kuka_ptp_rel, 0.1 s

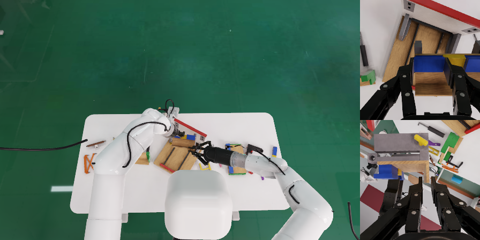R joints -78 45 80 62 -17 -42 139, 530 -45 245, 36 78 -51, -87 8 -49, 13. L joints 52 -89 -82 -36 82 72 -118, 599 30 259, 31 -17 -93, -17 -98 12, 43. Camera 75 8 1393, 47 1 -88, 4 -100 1

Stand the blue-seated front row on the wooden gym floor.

R: PTP_REL {A1 1.03, A2 -1.93, A3 -0.15, A4 0.45, A5 -0.29, A6 -1.69, A7 -0.02}
R: GRIP(13.1)
L: GRIP(0.0)
